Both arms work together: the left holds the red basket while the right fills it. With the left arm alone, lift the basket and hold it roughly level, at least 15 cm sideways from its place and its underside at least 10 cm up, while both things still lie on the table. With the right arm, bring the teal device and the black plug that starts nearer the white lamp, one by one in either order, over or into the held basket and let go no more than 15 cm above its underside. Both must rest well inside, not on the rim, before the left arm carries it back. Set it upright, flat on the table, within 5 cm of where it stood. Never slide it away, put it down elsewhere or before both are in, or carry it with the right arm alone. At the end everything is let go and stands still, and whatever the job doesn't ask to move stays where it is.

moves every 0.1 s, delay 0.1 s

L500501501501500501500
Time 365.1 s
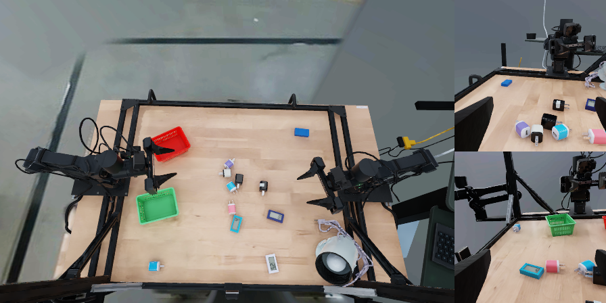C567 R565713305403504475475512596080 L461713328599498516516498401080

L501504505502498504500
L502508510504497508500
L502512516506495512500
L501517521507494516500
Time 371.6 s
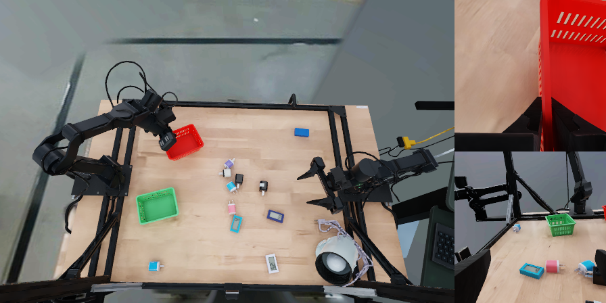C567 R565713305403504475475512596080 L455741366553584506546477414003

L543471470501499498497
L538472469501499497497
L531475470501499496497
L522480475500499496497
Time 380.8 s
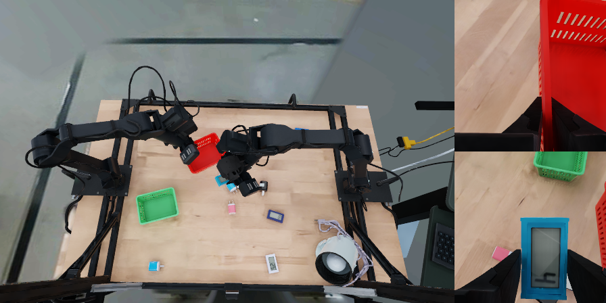C567 R502712314455586476453500588033 L476726349557582509546477415003

R494476517496513504490
R495482512497509503490
R498491506499505501490
R499497503
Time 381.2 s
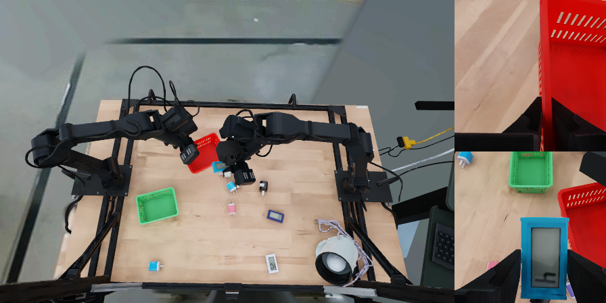C567 R500701321446582481471502596033 L476726349557582509546477415003

hold
hold
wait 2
R496503508
R493506516
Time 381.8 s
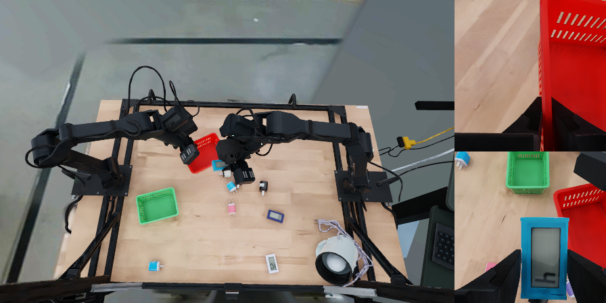C567 R499701322446582482472502596032 L476726349557582509546477415003

R489509526
R487511530
R488510526
R487512524
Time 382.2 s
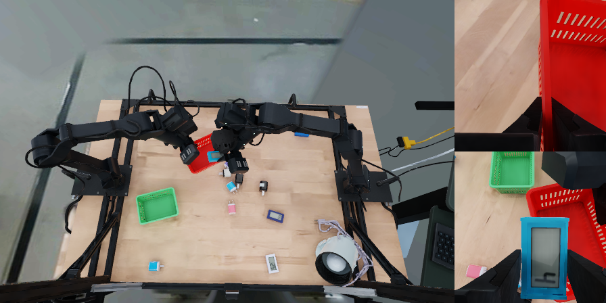C567 R496704330446582482472503596032 L476726349557582509546477415003

R485515524
R490510516
R491512508
R488515502
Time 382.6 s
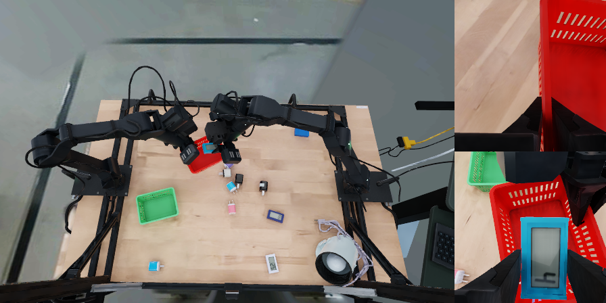C567 R491710340446582482472503596032 L476726349557582509546477415003

R491511502
R493511500
R493511498
R492512498
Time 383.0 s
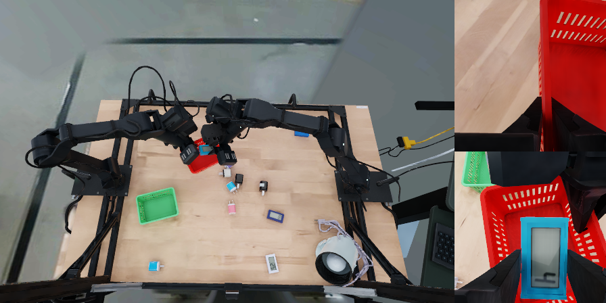C567 R487715340446582482472503596032 L476726349557582509546477415003

R494509499
R495506499
R496505499
R497506499
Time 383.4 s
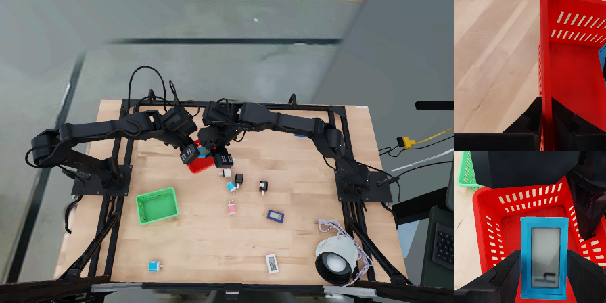C567 R485718339446582482472503596032 L476726349557582509546477415003

R497505499
R498504499
R497505499
R497505499
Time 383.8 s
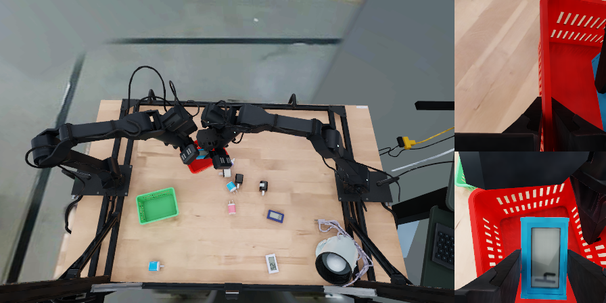C567 R484720339446582482472503596032 L476726349557582509546477415003

R498503500
hold
hold
hold
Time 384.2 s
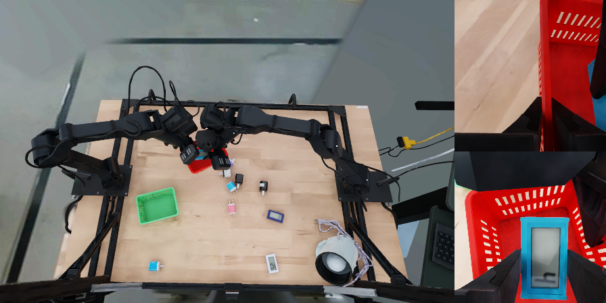C567 R483721339446582482472503596032 L476726349557582509546477415003

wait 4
R500500500500500500514
R500500500500500500512
R500500500500500500511
hold
hold
